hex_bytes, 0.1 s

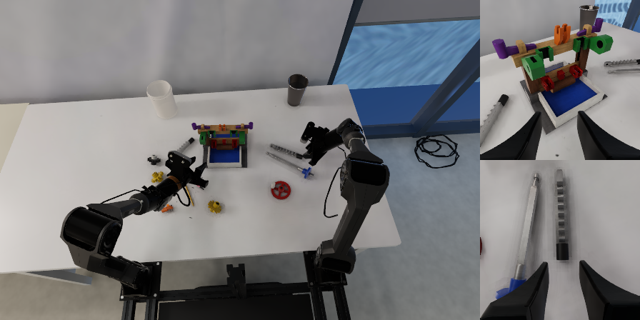R 237 919 547, -40 90 19, 44 1 90, 33. L -169 854 468, 45 45 78, 86 2 -51, 40. Camera 979, -2 87 49, 100 3 0

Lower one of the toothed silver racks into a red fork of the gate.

800800800800800800A9980080080080080080098E
